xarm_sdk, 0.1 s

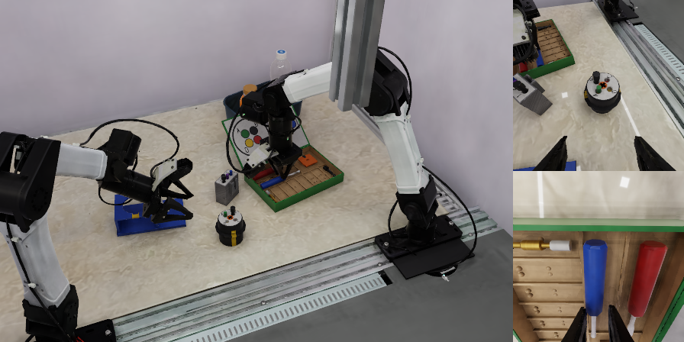R 301 -185 35, 0 -4 -100, 98 21 -1, 22. L 197 90 109, -23 -81 -54, -96 27 0, 60. Camera -643 245 909, 72 -27 -64, -36 -93 -1
right.set_servo_cartesian([301.4, -184.5, 35.4, -179.4, 2.4, 102.0])
right.set_gripper_position(199)
left.set_servo_cartesian([196.9, 89.9, 109.0, 179.7, -57.2, -105.7])
left.set_gripper_position(542)

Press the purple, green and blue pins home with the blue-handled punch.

right.set_servo_cartesian([299.7, -183.5, 57.8, -180.0, 1.9, 101.9])
right.set_gripper_position(190)
left.set_servo_cartesian([196.9, 89.9, 108.8, 179.6, -57.2, -105.6])
left.set_gripper_position(541)
